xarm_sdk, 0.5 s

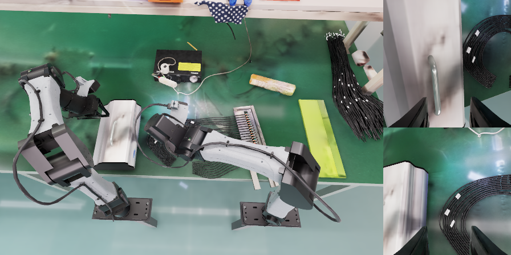R 255 109 203, 69 31 -66, 5 -92 -39, 38. L 292 348 196, 18 -41 -90, -6 -91 40, 38. Camera -100 9 865, 47 2 -89, 4 -100 0
right.set_servo_cartesian([254.7, 109.0, 203.3, -149.4, -40.5, -17.7])
right.set_gripper_position(326)
left.set_servo_cartesian([292.1, 347.8, 196.4, 155.9, -10.9, 0.9])
left.set_gripper_position(329)

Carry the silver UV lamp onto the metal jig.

right.set_servo_cartesian([249.0, 182.3, 185.6, -136.2, -38.3, -26.7])
right.set_gripper_position(300)
left.set_servo_cartesian([289.5, 347.7, 179.5, 148.0, -8.8, 2.2])
left.set_gripper_position(296)
